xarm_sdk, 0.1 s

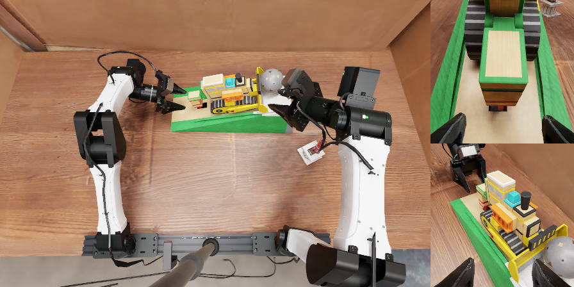R 355 -194 305, 55 64 -54, 81 -57 15, 40. L 479 78 90, -5 -94 -33, -100 4 3, 56. Camera 53 -33 850, 33 0 -95, -1 -100 0
right.set_servo_cartesian([355.2, -193.6, 304.7, 164.6, -55.8, 67.6])
right.set_gripper_position(383)
left.set_servo_cartesian([479.3, 78.4, 89.9, 174.5, -70.7, -87.2])
left.set_gripper_position(541)

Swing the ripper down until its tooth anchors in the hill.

right.set_servo_cartesian([347.2, -180.0, 306.4, 163.5, -57.6, 72.1])
right.set_gripper_position(389)
left.set_servo_cartesian([481.9, 81.4, 96.9, 177.0, -72.1, -88.9])
left.set_gripper_position(542)
